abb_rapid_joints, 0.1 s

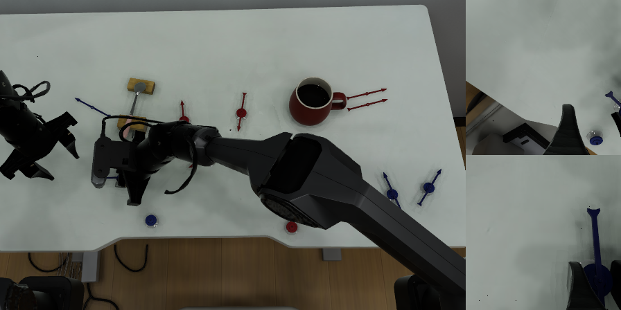R joints 54 162 -116 43 27 -69, 258 229 45, -2 58 -82, 100 1 -2, 23. L joints 9 114 -50 -8 40 -30, 265 325 122, -12 -14 -98, 71 -70 1, 51. Camera -1 5 855, 35 0 -94, -2 -100 -1
T_ROB_R: MoveAbsJ [53.9,161.7,-116.4,42.9,27.0,-68.8], vmax, fine, tool0;
T_ROB_R: g_MoveTo 22.8;
T_ROB_L: MoveAbsJ [9.5,113.8,-50.3,-8.1,40.1,-30.4], vmax, fine, tool0;
T_ROB_L: g_MoveTo 51.0;

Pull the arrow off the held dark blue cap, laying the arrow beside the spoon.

T_ROB_R: MoveAbsJ [58.8,161.5,-116.7,29.9,19.2,-43.9], vmax, fine, tool0;
T_ROB_R: g_MoveTo 11.7;
T_ROB_L: MoveAbsJ [12.6,116.4,-50.6,-14.8,41.2,-33.4], vmax, fine, tool0;
T_ROB_L: g_MoveTo 51.5;
